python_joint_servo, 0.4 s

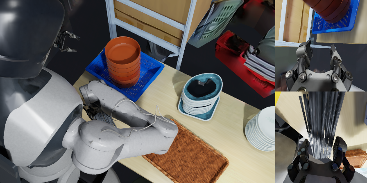R joints -34 -60 0 -117 -42 31 86, 222 -37 96, 3 6 -100, 84 -54 -1, 85. L joints 78 -39 -72 -89 112 -33 29, 455 261 175, 53 -69 -49, -74 -10 -66, 56. Camera -134 -463 1277, 41 25 -88, 52 -85 0
right.servo_j([-0.587, -1.054, 0.003, -2.038, -0.741, 0.547, 1.508])
right.gripper.move(0.085)
left.servo_j([1.359, -0.672, -1.252, -1.555, 1.960, -0.580, 0.498])
left.gripper.move(0.056)

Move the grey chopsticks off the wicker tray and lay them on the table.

right.servo_j([-0.529, -1.243, -0.084, -1.886, -0.700, 0.462, 1.465])
right.gripper.move(0.044)
left.servo_j([1.261, -0.661, -1.153, -1.495, 2.101, -0.534, 0.625])
left.gripper.move(0.055)
